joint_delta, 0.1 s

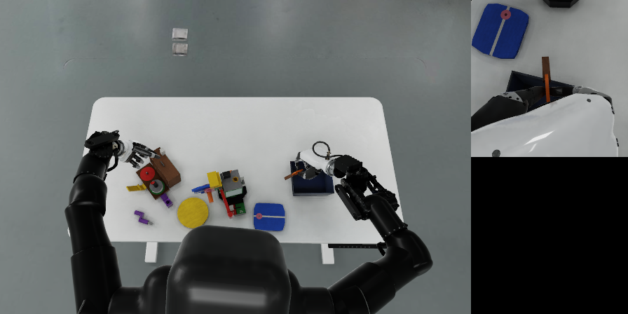R joints 40 -45 36 76 -99 25 5, 435 -244 105, -14 50 -86, 97 23 -3, 2, tips -20 122 198, -21 153 218, -32 110 174, -53 115 167, -72 125 156. L joints -82 17 61 -30 -42 -33 25, 501 245 127, 4 -87 -50, 56 44 -71, 46, tips 30 108 190, 32 188 200, 39 126 149, 60 131 142, 82 135 135. Camera 15 -40 1221, 40 1 -92, -2 -100 -2

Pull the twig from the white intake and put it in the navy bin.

R513471470519479490477498m500500500 L500500500500500500500504t500501500i500499500
